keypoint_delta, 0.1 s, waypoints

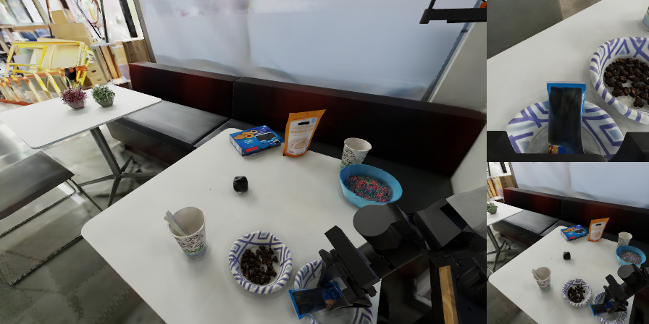R 166 488 168, -72 66 -20, -27 0 96, 42. Camera 509, -2 60 80, 100 3 0

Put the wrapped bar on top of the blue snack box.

R498498500501502506504503494
